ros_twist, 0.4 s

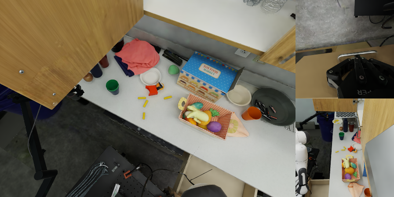R 243 -371 71, 21 -2 -98, -1 100 -3, 0. Camera 279 62 1053, 31 24 -92, 61 -79 0

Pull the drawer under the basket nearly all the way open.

twist: {linear: {x: -0.036, y: -0.007, z: 0.000}, angular: {x: -0.05, y: 0.04, z: -0.03}}
gripper: {position: 0.000}
